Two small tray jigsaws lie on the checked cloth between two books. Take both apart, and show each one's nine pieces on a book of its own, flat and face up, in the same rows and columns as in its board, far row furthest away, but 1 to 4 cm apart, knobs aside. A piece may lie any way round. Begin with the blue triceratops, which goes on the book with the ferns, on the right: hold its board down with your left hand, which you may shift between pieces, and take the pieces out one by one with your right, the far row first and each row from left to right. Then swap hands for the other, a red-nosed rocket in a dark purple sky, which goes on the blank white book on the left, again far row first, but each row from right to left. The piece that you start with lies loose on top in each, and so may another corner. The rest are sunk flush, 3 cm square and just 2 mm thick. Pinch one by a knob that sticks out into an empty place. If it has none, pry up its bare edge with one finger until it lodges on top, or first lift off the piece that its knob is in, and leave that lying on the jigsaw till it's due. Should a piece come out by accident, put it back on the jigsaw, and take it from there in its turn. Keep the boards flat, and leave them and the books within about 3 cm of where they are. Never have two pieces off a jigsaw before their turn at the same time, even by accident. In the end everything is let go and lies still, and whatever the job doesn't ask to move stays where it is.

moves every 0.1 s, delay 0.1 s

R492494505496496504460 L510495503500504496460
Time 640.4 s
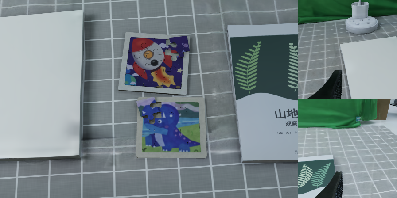C564 R587636304519517597598494482100 L433640304509525597599503490100

R484489511492492507460 L519490506500509492460
R476484517488489510460 L528484510499512488460
R471482520486487510469 L532477512500513486460
R467485523485487509482 L533475514500512484460
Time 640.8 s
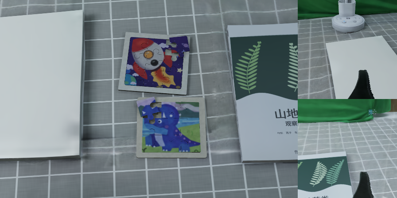C564 R581632309506529595600502493041 L440638307522527594598494479039

R465489524484488508494 L534475514499511483461
R474494518488492506500 L524481511500507487477
R473497517488494504500 L524483512499506488494
R471499519487494503500 L526485513497506488500
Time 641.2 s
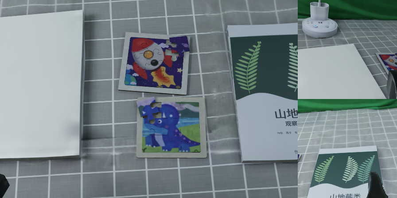C564 R571630315491543590599510506035 L449634310535526590593481469000

R471499519488494503500 L526485513497505488500
R469501519489494501500 L529487515497504488500
R465504519488494500500 L531491516496503488500
R463506519488494501500 L533493517495503489500
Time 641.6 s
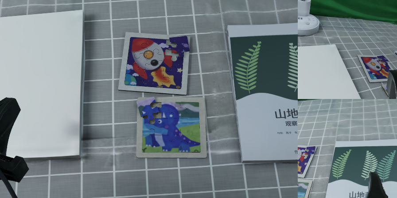C564 R560630322482555581598515512035 L459633314544527585588467465000

R463508518489494500500 L533497516495501491500
R462510516489494499500 L533501515495500494500
R461512514489495499500 L531504515495499495500
R461514511489496499500 L530508513496498498500
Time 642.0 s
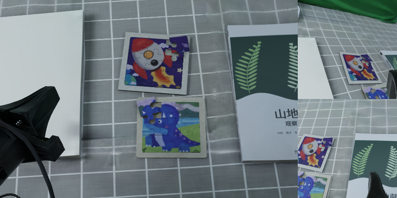C564 R548633327477564574597516517035 L468634318548530582585459466000

R461517509489496498500 L531512510496498499500
R462517508490496497500 L530514508496497500500
R462519507491496497500 L528516505498496502500
R463521505492496496500 L528519502499497504500
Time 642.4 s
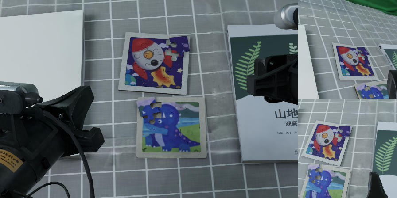C564 R533640330475574562597516520035 L479642320546537581586458471000

R464522503492497496500 L526519501500497505500
R465523501493497495500 L524521498501496506500
R465524500493497495500 L523522495502496507500
R466525499493497495500 L521523493503496508500
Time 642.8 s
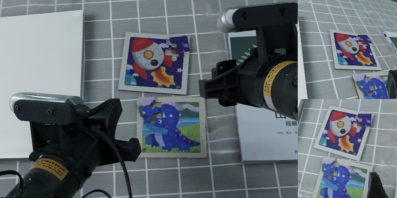C564 R521648330475580554596515522035 L487650319540542582590465474000

R468526497494497494500 L518523491504497509500
R471527495495497494500 L515521490505497510500
R475525495495498495500 L512518490506498509500
R481520496496498496500 L509513493505498507500
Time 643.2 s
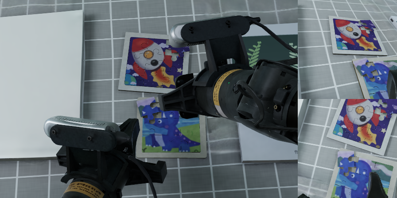C564 R510657329477585547596512525035 L492659315533543584594477475000

R486516497497499496500 L506510494505499506500
R489515497498499496500 L505508495504499505500
R492514497498500496500 L504507495504499505500
R494512498498500496500 L504505495504499504500
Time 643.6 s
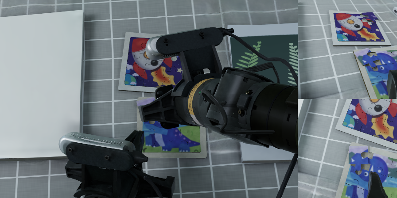C564 R506662327479587544596510526035 L493663313530542586595484475000

R495509499499499497500 L504504496504500503500
R496508499499499497500 L504503497503500502500
R496508499499499497500 L504503497503500502500
R495508499499500497500 L504503497502500502500
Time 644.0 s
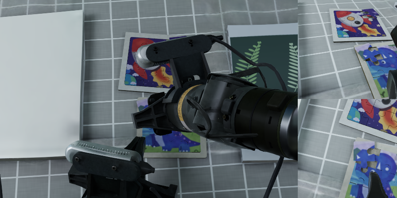C564 R504665327481588543596508527035 L493665312528541587596489474000

R496507499 L503502497502499502500
R498505500 L503501498
R500503501 L503499499
R501501501 L502498500
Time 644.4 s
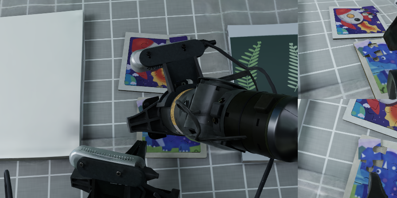C564 R503666326481589542596508527035 L494666311527541587596491475000

L502498500
L502498500
L502499500
hold
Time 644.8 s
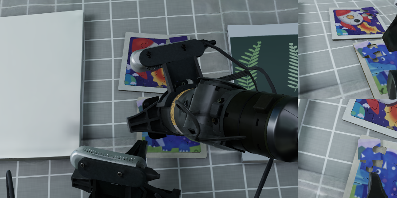C564 R503666326482589542596507527035 L494666312527540588596491475000

hold
hold
hold
hold
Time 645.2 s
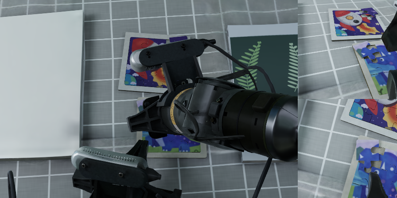C564 R503666326483589542596506527035 L494666312527540588596491475000

R494500502 L496514499500501504500
R489500504499499500500 L493526499500501507500
R487500505 L491532499499501509500
R490501503 L492525499499501506500
R488501502498500499500 L494514500499501503500
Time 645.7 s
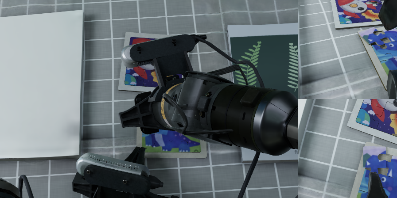C564 R500666328483589542596506527035 L493674311524542587597500474000

R486501503 L495506501
R485500503 L495502501
R490501501 L495502501
R495504499498500500500 L495502501
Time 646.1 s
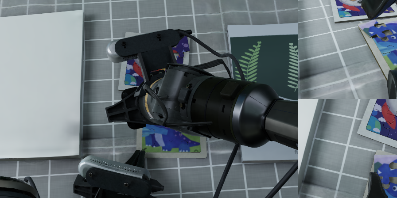C564 R495666330484590541596505527035 L493675311524542587596500473000

R499507498497500499500 L496502501
R501509498497500498500 L496501500
R502510498497500498500 L497501500
R502509498 L497501500
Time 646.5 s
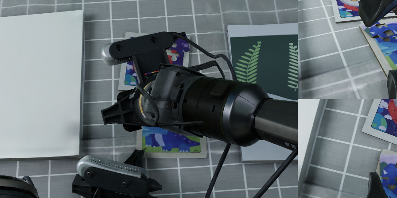C564 R495669329485591539596504527035 L492675311524542587596500473000

R502508498 L498501500
R501505499
R501504499
R501503499
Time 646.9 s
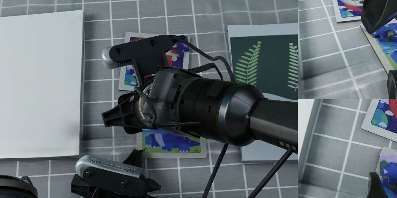C564 R496670329486591539596503527035 L492675311524542587596500473000

R501503499
R501502499
R501502499
R501502500
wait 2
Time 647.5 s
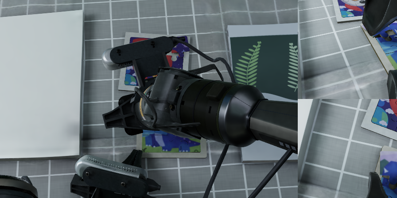C564 R496671329486591538596504527035 L492675311524542587596500473000

hold
hold
hold
R501504499499500498482
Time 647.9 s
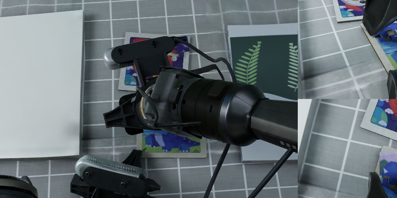C564 R496671329486591538596504527035 L492675311524542587596500473000

R502508499499500497482 L500501499
R503510498498500497491
R503510498498500497500 L500501500
R503509499499500497500
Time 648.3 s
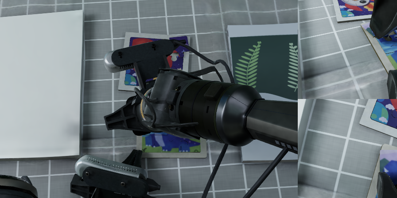C564 R496674329487592537596502527017 L492675311524542587596500473000

R504509499499500497500 L500502500
R504509499499501497500 L500502500500500501500
R503506499
R503504499
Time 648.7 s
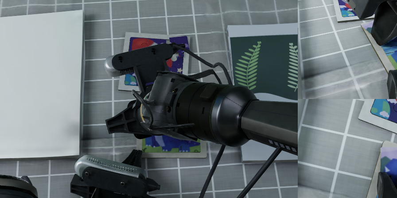C564 R497676328489593535596501527017 L492675311524542587596500473000

R502502500
R502502500
R502502500
R503502500
R502501499
R502501499
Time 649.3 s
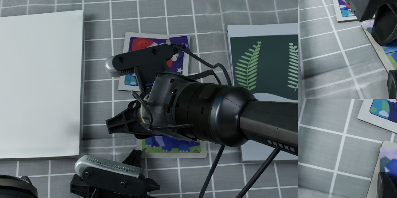C564 R497676328489593536596501526017 L492675311524542587596500473000

R502501499
hold
R500501499500499500489
R500501499500499500489
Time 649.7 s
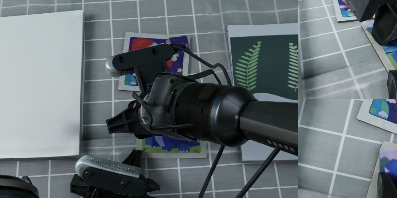C564 R497676328490593536596501527010 L492675311524542587596500473000

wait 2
R500496500
R499492501501500501500
R497484502502500504500
R495476503503500505500
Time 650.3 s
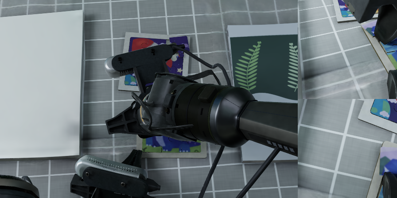C564 R497676328489593536596501527007 L492675311524542587596500473000

R495478503503500505500
R496484502502500504500
R496489502501500503500
R497492502
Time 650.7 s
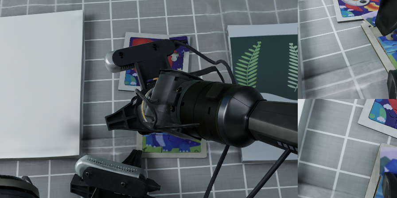C564 R497672329488592537596502527007 L492675311524542587596500473000

R497492502
R497492502
R497493502
R498495502
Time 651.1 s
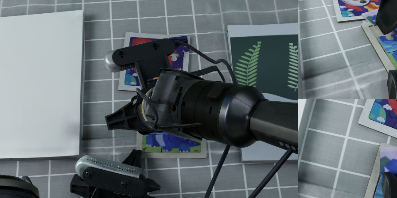C564 R497671328487592538596503527007 L492675311524542587596500473000

R498496502
R499497502
R498498501
R499499501
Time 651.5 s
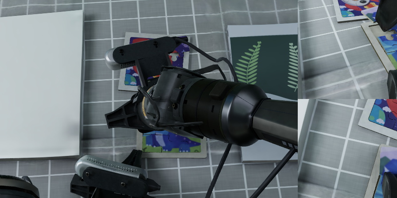C564 R497671329486592538596503527007 L492675311524542587596500473000

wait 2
R512495507500503500500
R524490514500506499500
R522492512500506499500
R529498511499505498500
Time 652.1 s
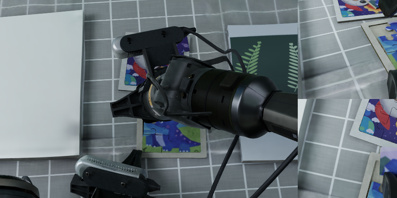C564 R500667333486591540597505522007 L492675311524542587596500473000

R535502511499504498500
R540503514499504498500
R540502516499504499500
R539502517499504500500
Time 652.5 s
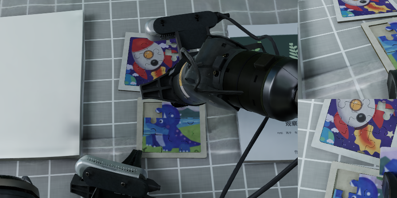C564 R511667337491592539599502517007 L492675311524542587596500473000

R538503516499503500500
R538505516500503500500
R538506516500503500500
R535507515500503500500
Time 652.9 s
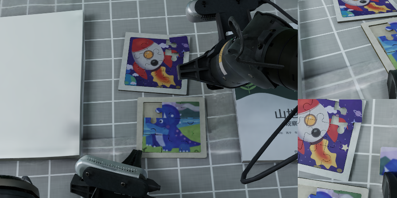C564 R526667344494592539599502511007 L492675311524542587596500473000

R524506509
R519507506500502500500
R517509505500503500500
R517510505500504500500
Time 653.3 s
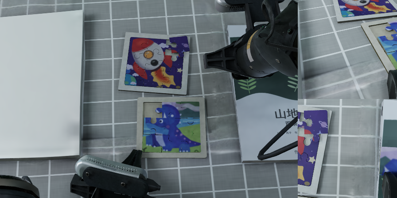C564 R534668347495592539600502507007 L492675311524542587596500473000

R515510504
R513510503499502499500
R510510502
R507512499
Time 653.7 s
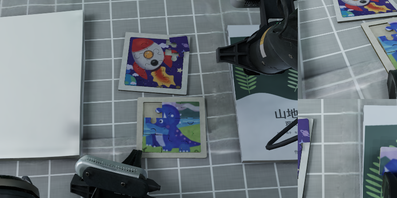C564 R538669349496592540600503503007 L492675311524542587596500473000

R504514497498499498500
R503516496497499498500
R503517496497499498500
R502514496498499498500
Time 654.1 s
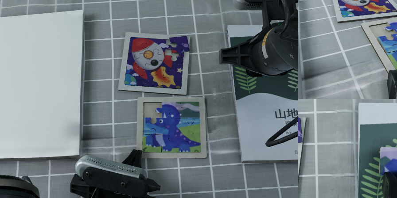C564 R539671349497593538600502503007 L492675311524542587596500473000

R501511497
R501509497
R501508497
R501508497
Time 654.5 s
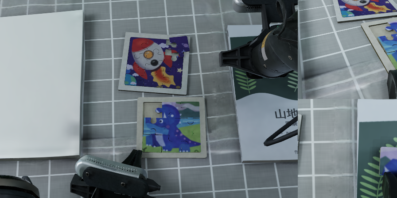C564 R539672349498593538600501503007 L492675311524542587596500473000

R501508497
R500506498
R500504499
hold
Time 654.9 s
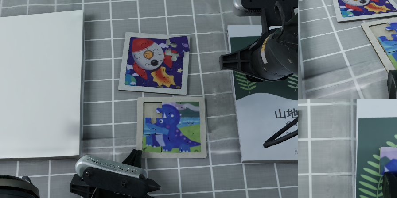C564 R540674348498593537600501504007 L492675311524542587596500473000

hold
hold
hold
R499491501502500501528
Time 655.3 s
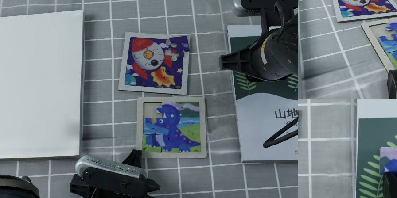C564 R540674348498593537600501504007 L492675311524542587596500473000

R497482503504500503528
R495481502503492502517
R492482501502485500500
R488486499501479499500
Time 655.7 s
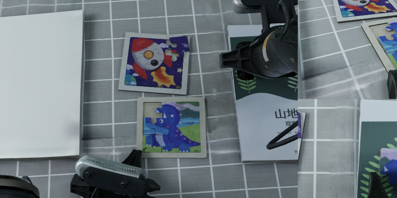C564 R538671348495592538599501511035 L492675311524542587596500473000

R485487498501478499500
R481487497501477499500
R478487496501476500500
R474488493500476499500
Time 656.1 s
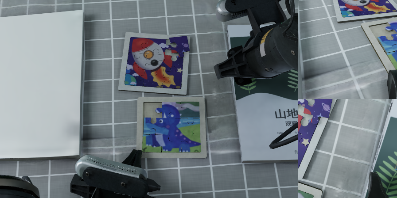C564 R533670347487593536593499536035 L492675311524542587596500473000

R471489491500475499500
R468491490500475499500
R467493489500475499500
R467495487499476499500
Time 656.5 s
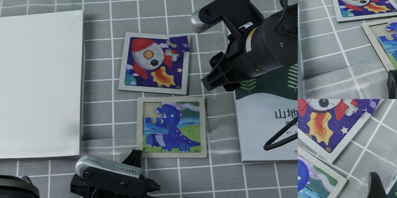C564 R525668344480593532581498558035 L492675311524542587596500473000

R467496486499476499500
R467497486499475499500
R467498487499475499500
R468498487498475498500
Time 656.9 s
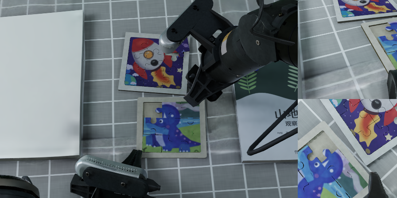C564 R514668340473593524559497581035 L492675311524542587596500473000

R469498487498476498500
R479497490499483499500
R482498491499484500500
R482499491499484500500
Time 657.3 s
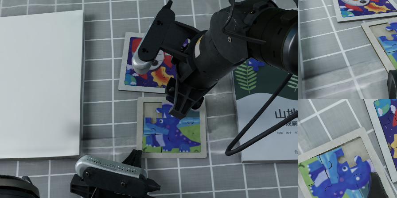C564 R506669337472594517541496591035 L492675311524542587596500473000

R484498493499485500500
R485498493498485500500
R486498493498485500500
R487498493499485500500
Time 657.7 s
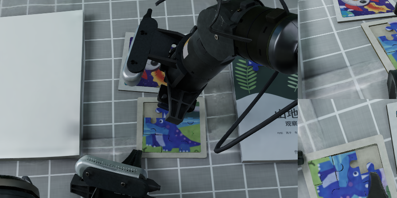C564 R502670335470595510523497597035 L492675311524542587596500473000

R490498494499488500500
R491499495499488500500
R491500495498486500500
R491501494498485500500
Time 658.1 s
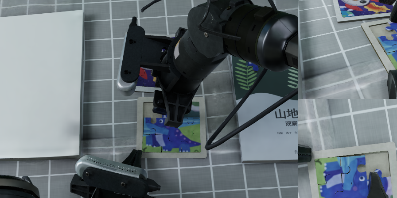C564 R500672334470595507510496599035 L492675311524542587596500473000

R493499495498489501500
R495497496499494501500
R496495497
R496494498
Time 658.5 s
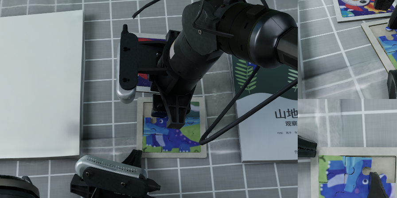C564 R499673333471596504501497600035 L492675311524542587596500473000

R496495498
R496494498
R497495499
R497496499
R498497500
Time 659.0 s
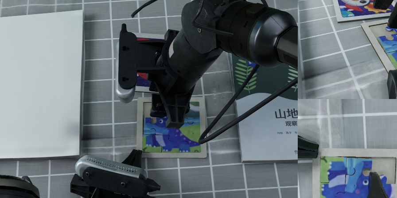C564 R498672333470595503500497600035 L492675311524542587596500473000

R499498500
hold
hold
hold
R501504499499500500479
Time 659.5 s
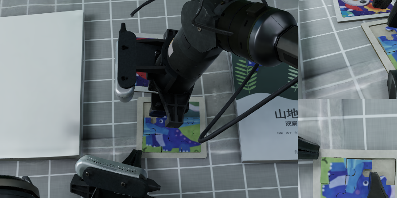C564 R498672333470595502500498600035 L492675311524542587596500473000

R502507498498500499479
R502509497498501498489
R503512496498501498500
R504514496497501498500
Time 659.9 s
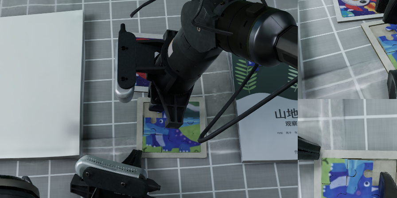C564 R498673332470595502500498600014 L492675311524542587596500473000

R505515496497501497500
R505516495496501497500
R505513495497501497500
R504510497
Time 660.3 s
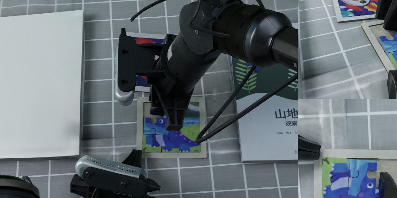C564 R498675332471596500500500600014 L492675311524542587596500473000

R503507497
R504507498
R504507498
R504507498
R503506498
R503505498
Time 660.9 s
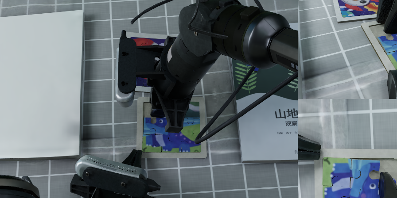C564 R499676331472596499501501600014 L492675311524542587596500473000

R502502499
hold
hold
R501501499500500500492
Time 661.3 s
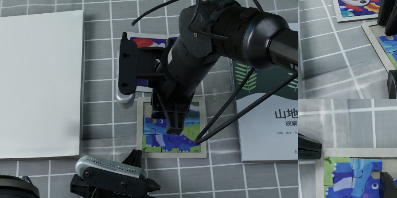C564 R499677331472596499501502600014 L492675311524542587596500473000

R501501500500500500492
hold
hold
R499496500501499501500
